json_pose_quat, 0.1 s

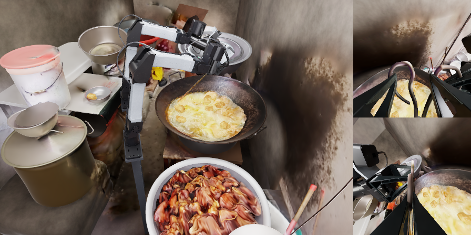R 476 5 435, 53 81 -24, 60 -56 -57, 6. L 523 63 439, 74 -61 -27, -59 -79 17, 64. Camera 33 -1008 948, 17 76 -63, 98 -22 0
{"right": {"position": [0.476, 0.005, 0.435], "rotation": [0.448, -0.774, -0.143, -0.424], "gripper": 0.006}, "left": {"position": [0.523, 0.063, 0.439], "rotation": [0.252, 0.771, -0.203, 0.548], "gripper": 0.064}}

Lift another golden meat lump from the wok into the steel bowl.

{"right": {"position": [0.460, 0.013, 0.444], "rotation": [0.456, -0.758, -0.184, -0.430], "gripper": 0.000}, "left": {"position": [0.526, 0.059, 0.433], "rotation": [0.250, 0.771, -0.201, 0.550], "gripper": 0.066}}
